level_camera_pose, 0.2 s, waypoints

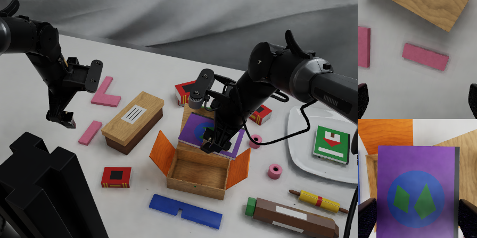R 73 473 425, -32 92 22, 39 -8 92, 80. L -246 496 530, 4 97 23, -7 23 -97, 100. Camera 616, 0 72 70, 100 0 0
R518618356468592522539492592080 L439624382504597523493523403100

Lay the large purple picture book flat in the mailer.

R513631352468595505527504596069 L440635385501600505474505404100
